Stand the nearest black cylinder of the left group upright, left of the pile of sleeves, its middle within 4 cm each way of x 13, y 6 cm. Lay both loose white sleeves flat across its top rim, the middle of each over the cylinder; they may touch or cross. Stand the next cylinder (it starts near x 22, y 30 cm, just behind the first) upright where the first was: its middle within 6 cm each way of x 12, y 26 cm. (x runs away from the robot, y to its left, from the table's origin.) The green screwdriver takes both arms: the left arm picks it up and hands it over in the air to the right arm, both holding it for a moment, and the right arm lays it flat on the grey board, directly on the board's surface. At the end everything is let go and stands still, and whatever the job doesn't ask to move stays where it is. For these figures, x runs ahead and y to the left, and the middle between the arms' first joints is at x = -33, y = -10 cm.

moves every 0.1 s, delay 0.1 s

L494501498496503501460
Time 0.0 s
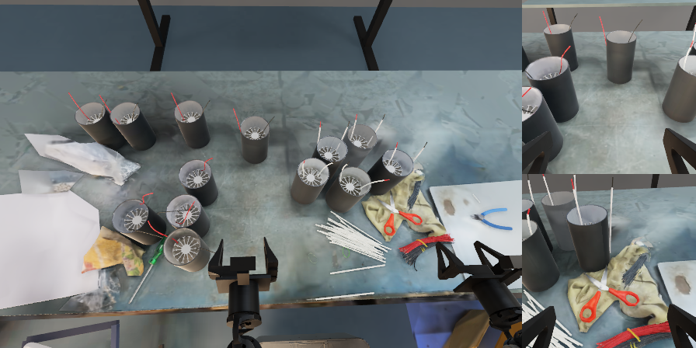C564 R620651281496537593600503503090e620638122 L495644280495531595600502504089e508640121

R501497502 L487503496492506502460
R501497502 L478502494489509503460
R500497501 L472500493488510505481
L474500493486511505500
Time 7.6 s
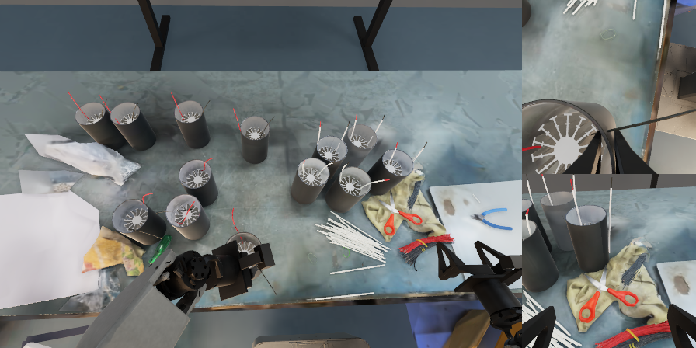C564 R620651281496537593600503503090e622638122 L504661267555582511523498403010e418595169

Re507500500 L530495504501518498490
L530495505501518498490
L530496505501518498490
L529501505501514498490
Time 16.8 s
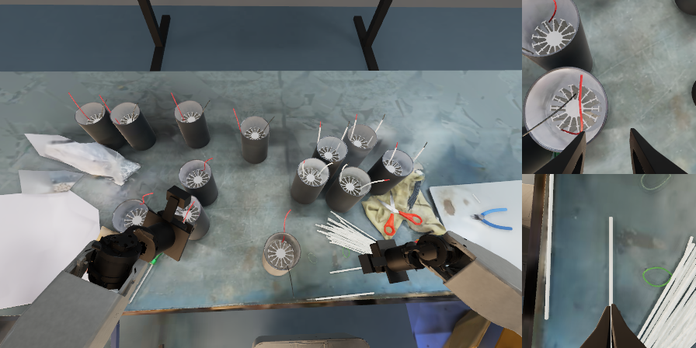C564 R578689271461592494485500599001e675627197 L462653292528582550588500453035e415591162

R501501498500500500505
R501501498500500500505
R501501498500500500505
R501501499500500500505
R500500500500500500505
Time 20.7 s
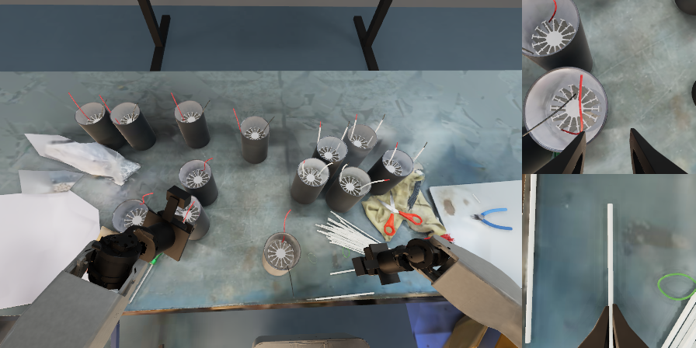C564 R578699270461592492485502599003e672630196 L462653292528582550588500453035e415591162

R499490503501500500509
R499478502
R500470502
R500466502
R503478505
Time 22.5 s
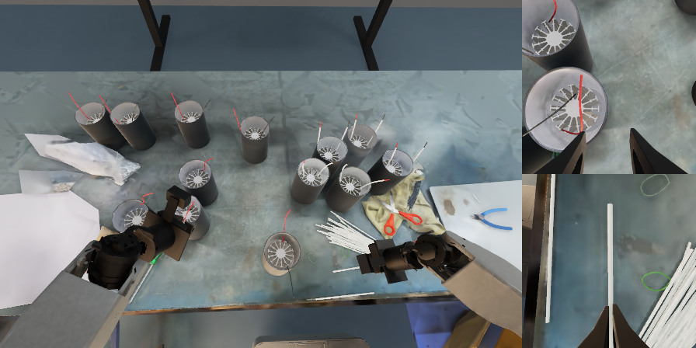C564 R577688270461592493485501599003e674628198 L462653292528582550588500453035e415591162

R469462507
R461452511
R457448512
R458449511
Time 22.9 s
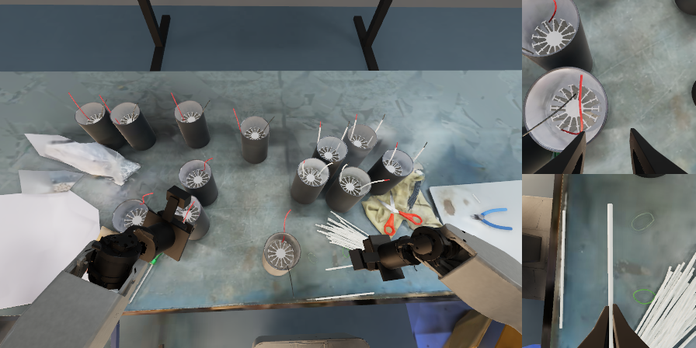C564 R567675271462592492486503599003e670628205 L462653292528582550588500453035e415591162

R461457511
R463463511e470504524
R464474510e467506519
R460483508
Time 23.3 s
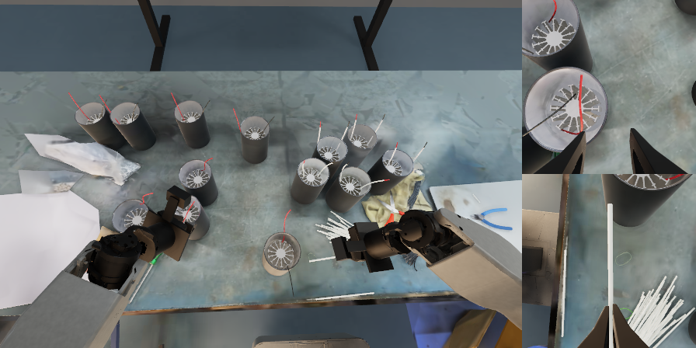C564 R553659274462592493485501599003e660627216 L462653292528582550588500453035e415591162

R460493505
R462497509
R462497511
R461498510
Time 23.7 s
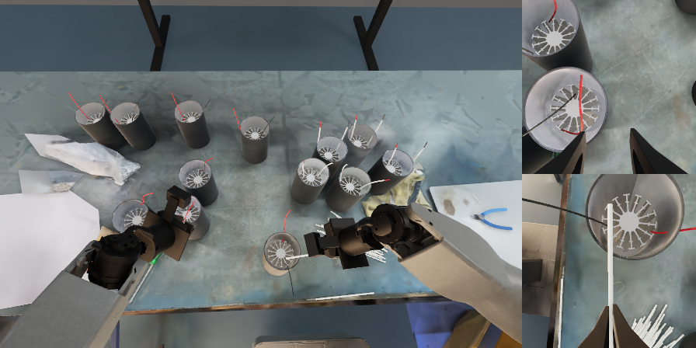C564 R539657275461592492485502599003e648629221 L462653292528582550588500453035e415591162

R460499508e460506509
R460499508e459506506
R463504506
R467510505
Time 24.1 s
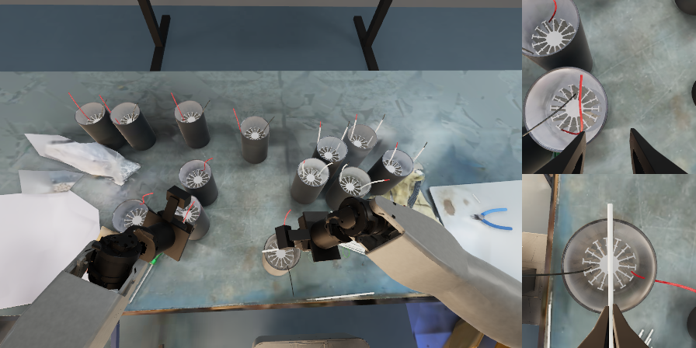C564 R525657278461592493485501599003e634631224 L462653292528582550588500453035e415591162

R480514504
R490512502
R497507501501501500520e492506491
R500504502501501500520e494505492
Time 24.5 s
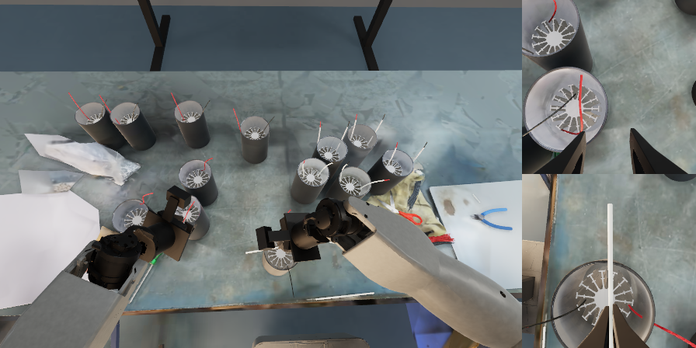C564 R517660279461592493485501599007e627632224 L462653292528582550588500453035e415591162

R499503499500500500512
R496501497
R497499499
hold
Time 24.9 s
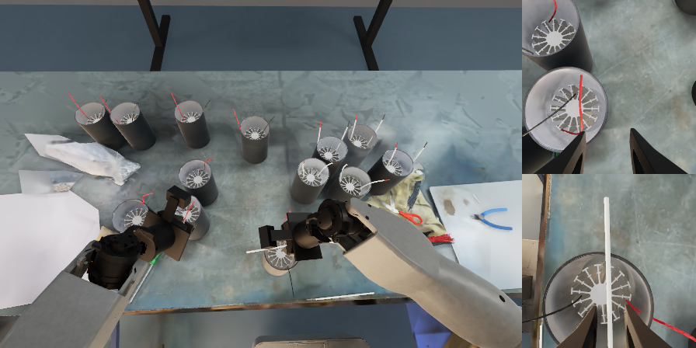C564 R518662279461592494486500599022e626633222 L462653292528582550588500453035e415591162

hold
R504486500
R510473500
R521472497
R530479496
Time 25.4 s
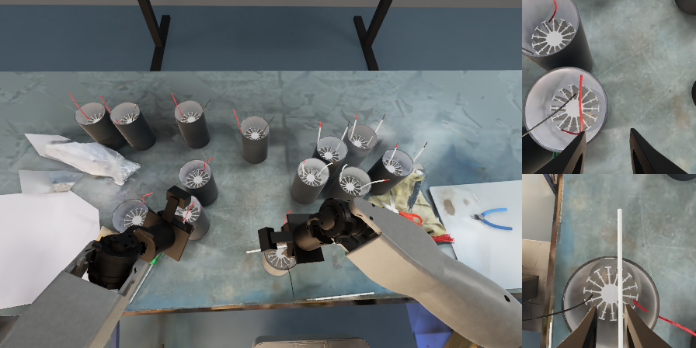C564 R518656277461592492484501599022e628632223 L462653292528582550588500453035e415591162

R538495490
R537505483
R535512479499501499500e529508473
R533514480e527508471
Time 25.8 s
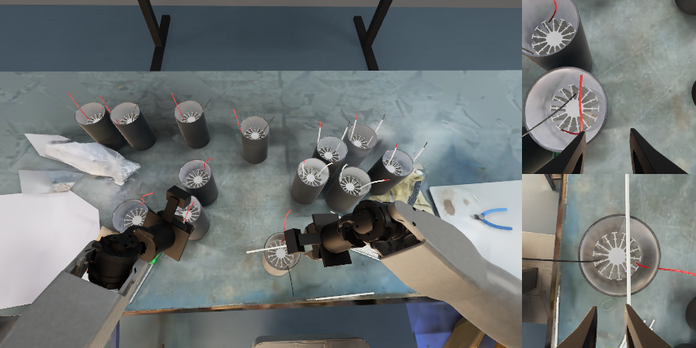C564 R531652274461592494485500599022e640632221 L462653292528582550588500453035e415591162

R532517482
R532519482499501499500
R532521483
R531522483
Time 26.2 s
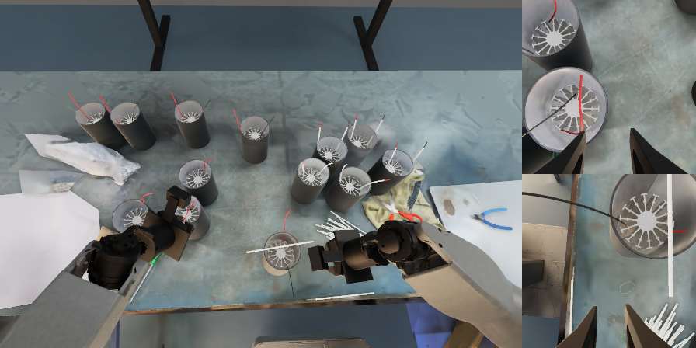C564 R543658268461592494486500599022e649634211 L462653292528582550588500453035e415591162

R530523483500501500500
R529523482e518506463
R529523482e516505463
R528524481
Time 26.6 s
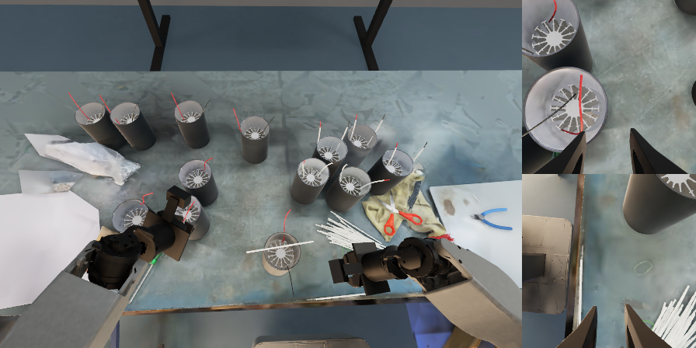C564 R554665263460592495487500599022e658636199 L462653292528582550588500453035e415591162

R528524481499501499500
R528523481
R519513489
R516511490e504502477
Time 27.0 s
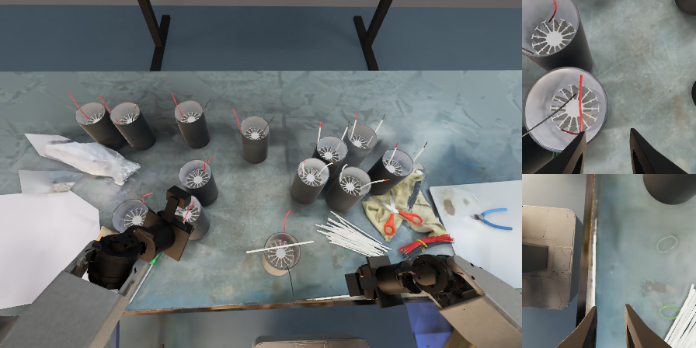C564 R564674257461592494488501599022e664636188 L462653292528582550588500453035e415591162

R516511491e502503476
R515512491
R507511486
R508507491
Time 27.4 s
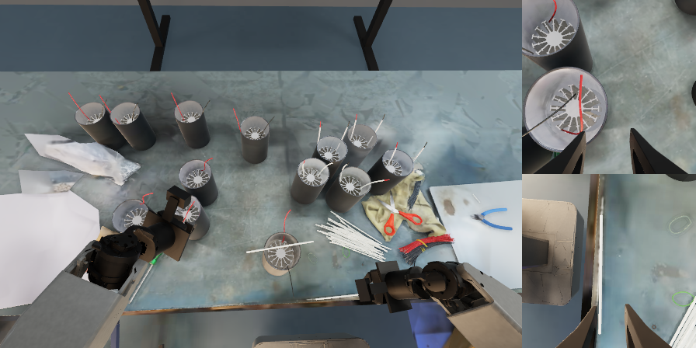C564 R570678255461592495488501599022e666636181 L462653292528582550588500453035e415591162

R509506495
R510505497e501501487
R508504497e499502487
R506506493
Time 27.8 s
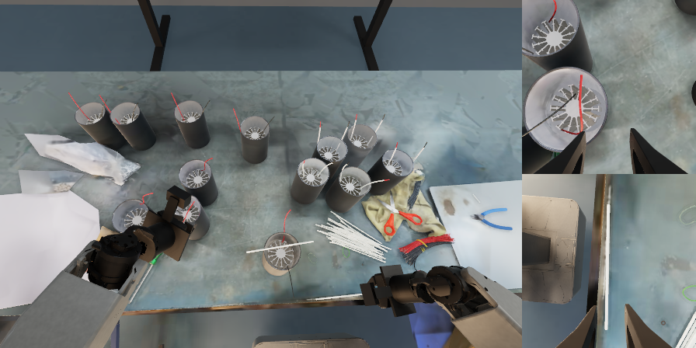C564 R574680254461592495488500599022e668636178 L462653292528582550588500453035e415591162

R503505492500500500500
R505504495
R504503497
R503501500
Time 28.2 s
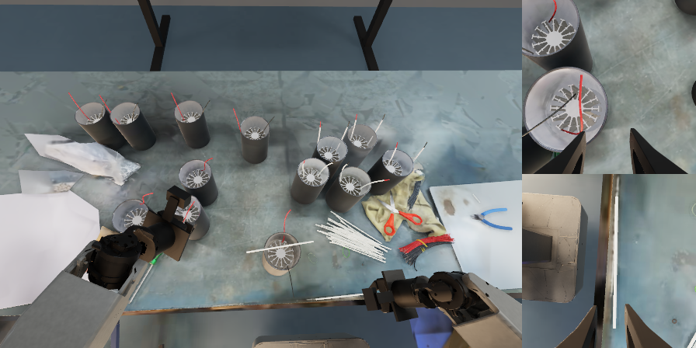C564 R574682251461592495488501599022e668636174 L462653292528582550588500453035e415591162

R502500500
R502500501
R502500500
R502500500
hold
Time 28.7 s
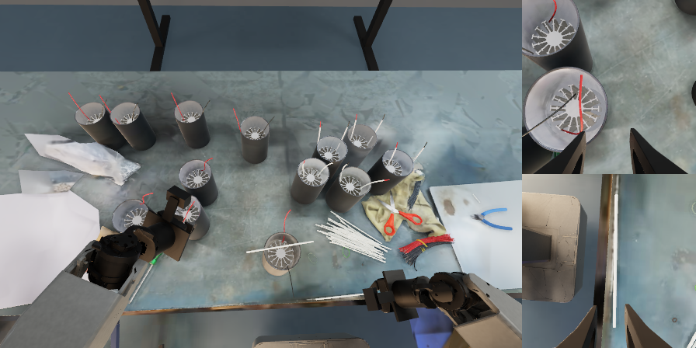C564 R575682252461592495489500599022e668636174 L462653292528582550588500453035e415591162

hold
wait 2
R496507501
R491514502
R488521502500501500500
